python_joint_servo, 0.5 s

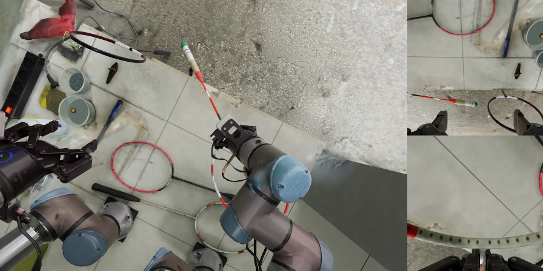R joints 82 -87 114 -121 -63 -48, 521 -19 188, 13 45 -88, -67 69 26, 8. L joints 72 -126 113 -102 -82 -16, 368 262 416, 46 -1 -89, -1 100 -1, 87. Camera 508 9 854, -5 3 -100, 45 -89 -5
right.servo_j([1.425, -1.510, 1.990, -2.109, -1.095, -0.839])
right.gripper.move(0.008)
left.servo_j([1.263, -2.207, 1.966, -1.779, -1.437, -0.275])
left.gripper.move(0.087)

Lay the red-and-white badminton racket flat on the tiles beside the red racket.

right.servo_j([1.147, -1.498, 2.248, -1.989, -0.863, -1.884])
right.gripper.move(0.000)
